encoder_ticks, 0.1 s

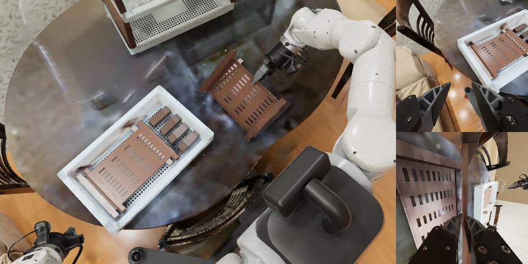R joints -5 -30 -52 -50 -75 -41 -72, 390 -364 112, 10 77 -63, 3 63 77, 3. L joints 88 -47 -112 -97 25 52 -84, 413 416 176, 45 -24 -86, -47 -88 0, 43. Camera 72 218 1209, 27 -26 -93, -70 -72 0
1993,1708,1454,1483,1194,1582,1228,3,3051,1509,776,949,2335,2642,1098,43

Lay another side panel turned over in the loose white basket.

2041,1737,1454,1434,1185,1562,1254,0,3051,1509,776,949,2335,2642,1098,44
